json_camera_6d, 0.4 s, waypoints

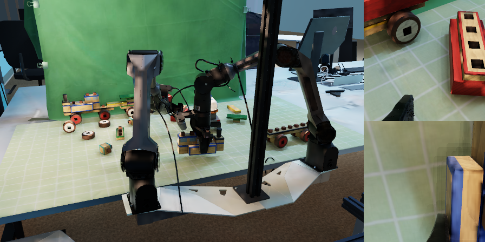R 65 82 1022, -1 93 37, -20 -36 91, 63. L -57 -51 1285, 20 8 98, 97 11 -20, 96. Camera 499, 0 -93 -36
{"right": {"position": [0.065, 0.082, 1.022], "rotation": [-0.980, 0.062, -0.190, -0.200, -0.361, 0.911], "gripper": 0.063}, "left": {"position": [-0.057, -0.051, 1.285], "rotation": [0.123, -0.991, 0.053, 0.973, 0.109, -0.204], "gripper": 0.096}}

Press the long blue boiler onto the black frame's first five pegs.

{"right": {"position": [0.123, 0.047, 1.024], "rotation": [-0.977, 0.080, -0.196, -0.212, -0.358, 0.909], "gripper": 0.051}, "left": {"position": [-0.058, -0.051, 1.285], "rotation": [0.123, -0.991, 0.054, 0.973, 0.110, -0.204], "gripper": 0.097}}
